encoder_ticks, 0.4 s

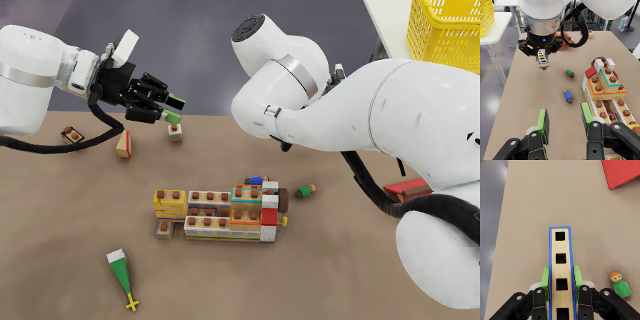R joints 32 35 -4 -82 -26 106 121, 644 -179 86, 9 -47 -88, -99 -14 -2, 32. L joints 1 19 -7 -105 -69 105 114, 603 127 195, -7 -91 -40, -99 1 16, 45. Camera 12 -32 778, 62 3 -78, 4 -100 0
2409,2447,1998,1120,1755,3256,3428,32,2062,2269,1967,857,1265,3244,3341,45

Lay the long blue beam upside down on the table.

2445,2511,1956,1132,1667,3233,3458,0,2062,2269,1967,857,1265,3244,3340,44
